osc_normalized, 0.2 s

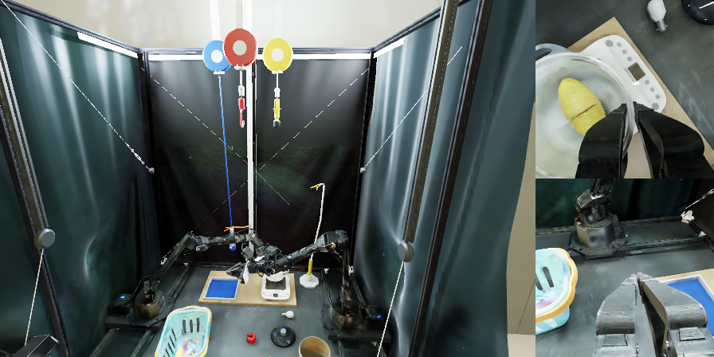R 47 83 244, 13 97 -20, 99 -13 1, 0. L 196 -105 133, -30 -46 -84, -85 52 2, 3. Camera -999 -168 1026, 96 6 -28, 6 -100 1

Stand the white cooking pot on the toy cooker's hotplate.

[0.000, 0.000, 0.000, 0.000, 0.000, 0.000, 1.00, -0.003, -0.003, -0.012, 0.000, 0.000, -0.004, 1.00]
